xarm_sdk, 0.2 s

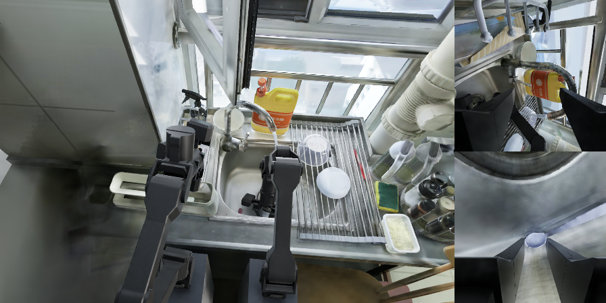R 246 -125 -161, -60 2 -80, -27 -94 18, 22. L 289 96 260, 82 -14 -56, 53 -18 83, 51. Camera -122 0 875, 55 4 -84, 9 -100 1
right.set_servo_cartesian([245.6, -124.9, -160.6, 167.2, 34.7, -23.4])
right.set_gripper_position(221)
left.set_servo_cartesian([288.8, 96.1, 259.9, 123.8, -4.0, 77.5])
left.set_gripper_position(506)

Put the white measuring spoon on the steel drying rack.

right.set_servo_cartesian([248.2, -111.3, -131.1, 169.5, 29.7, -14.6])
right.set_gripper_position(198)
left.set_servo_cartesian([289.0, 96.0, 259.9, 123.8, -3.9, 77.4])
left.set_gripper_position(507)
